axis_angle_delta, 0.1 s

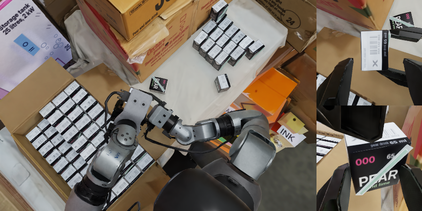R 300 -101 153, 100 4 1, 3 -99 14, 42. L 289 -78 210, 38 -57 -73, -92 -28 -26, 48. Camera 155 -19 854, 12 -15 -98, -78 -63 0

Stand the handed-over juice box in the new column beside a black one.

right position: 0.0 0.0 0.0; rotation: 0.24 -0.94 -0.24 0.1; gripper: 3.6
left position: 0.9 -0.8 -1.7; rotation: 0.07 -0.01 1.00 1.4; gripper: 4.9
